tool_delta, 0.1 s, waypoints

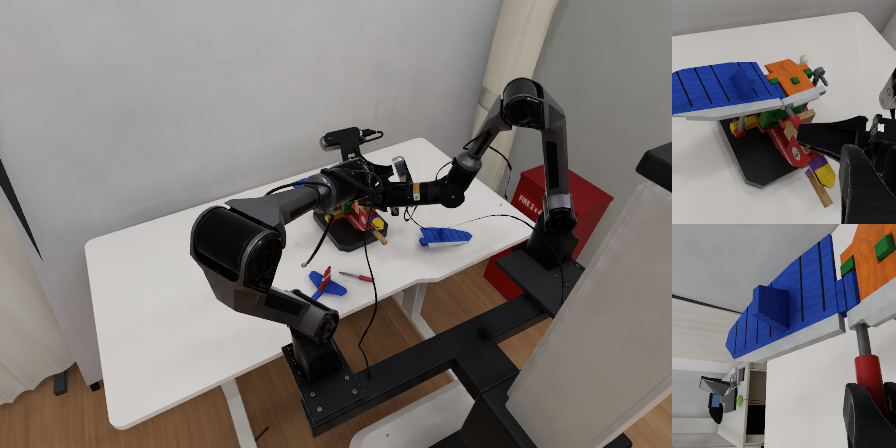R 67 665 809, -93 29 21, 33 92 20, 11. L 48 521 717, 11 55 83, 98 -21 2, 17. Camera 840, 0 68 73, 100 0 0

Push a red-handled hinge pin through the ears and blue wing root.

R509495504479504483489 L499499501501500500499
